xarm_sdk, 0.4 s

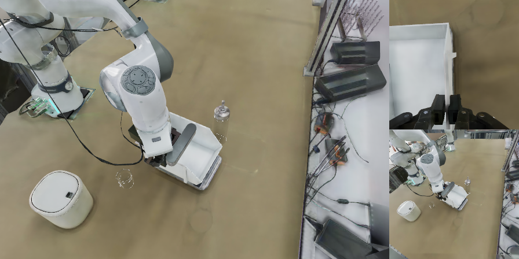R 552 -202 122, 1 11 -99, -19 -98 -11, 5. Camera 779 -587 836, -20 58 -79, 95 31 -1
arm.set_servo_cartesian([551.7, -202.1, 122.3, -173.7, 0.3, -10.7])
arm.set_gripper_position(60)

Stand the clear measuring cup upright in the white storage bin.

arm.set_servo_cartesian([548.2, -206.4, 146.8, -173.6, 0.2, -10.8])
arm.set_gripper_position(431)
